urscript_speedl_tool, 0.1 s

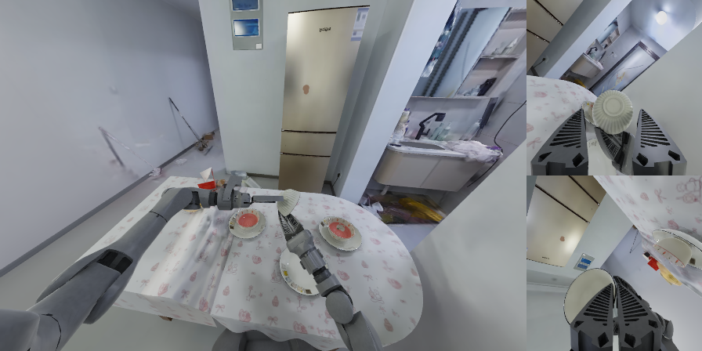R 79 485 452, -45 -25 86, -76 61 -22, 6. L 57 431 468, 99 12 9, 15 -72 -68, 119. Base. Camera 696, 0 55 84, 100 0 0

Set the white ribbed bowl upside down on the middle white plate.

speedl(in_tool([0.000, 0.000, 0.000, 0.00, 0.00, 0.00]), a=5) # right
rq_move(255) # right
speedl(in_tool([0.007, 0.012, 0.017, 0.00, 0.00, 0.00]), a=5) # left
rq_move(2) # left
set_base([0.000, 0.000, 0.00])
